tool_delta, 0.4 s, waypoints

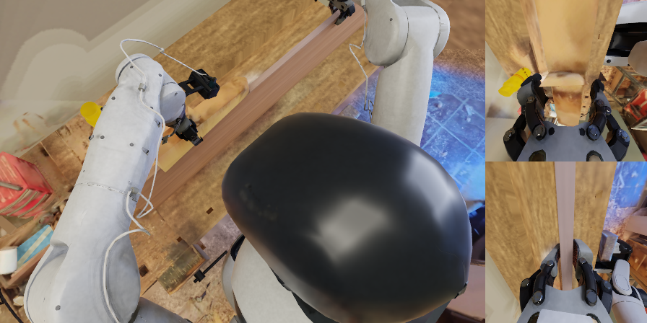R 314 720 731, 22 95 21, 69 0 -72, 21. L -146 651 295, 5 99 15, 70 7 -71, 84. Camera 951, 0 95 30, 100 0 0

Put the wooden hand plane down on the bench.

R500500500500500500479 L511501509498485500501
